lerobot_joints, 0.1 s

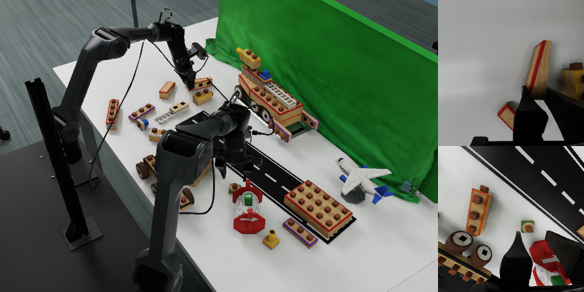R joints 30 114 -86 2 64 -17, 344 -96 64, 3 3 -100, 71 -71 0, 51. L joints 14 130 -106 -7 59 23, 489 403 28, 21 -5 -98, -9 -100 3, 31. Camera -192 -832 994, 41 62 -67, 84 -55 0
{"right_j1.pos": 30.0, "right_j2.pos": 113.9, "right_j3.pos": -85.5, "right_j4.pos": 1.5, "right_j5.pos": 63.6, "right_j6.pos": -16.7, "right_grip.pos": 51, "left_j1.pos": 14.1, "left_j2.pos": 130.3, "left_j3.pos": -106.0, "left_j4.pos": -7.1, "left_j5.pos": 59.1, "left_j6.pos": 23.4, "left_grip.pos": 32}

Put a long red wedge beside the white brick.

{"right_j1.pos": 30.0, "right_j2.pos": 113.9, "right_j3.pos": -85.5, "right_j4.pos": 1.5, "right_j5.pos": 63.6, "right_j6.pos": -16.7, "right_grip.pos": 52, "left_j1.pos": 14.1, "left_j2.pos": 129.0, "left_j3.pos": -107.2, "left_j4.pos": -6.9, "left_j5.pos": 58.4, "left_j6.pos": 23.1, "left_grip.pos": 0}
